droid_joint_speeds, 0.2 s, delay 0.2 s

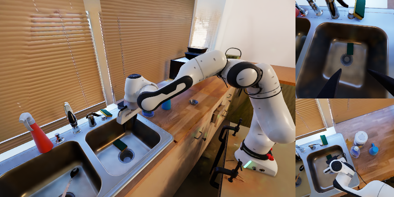R joints 11 31 15 -88 -7 129 74, 674 300 312, 15 8 -99, 1 -100 -8, 78. Camera 250 736 855, 48 -73 -49, -84 -54 -1

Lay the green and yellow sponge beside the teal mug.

[0.10, 0.71, -0.14, 0.57, -0.02, 0.17, 0.00, 0.06]
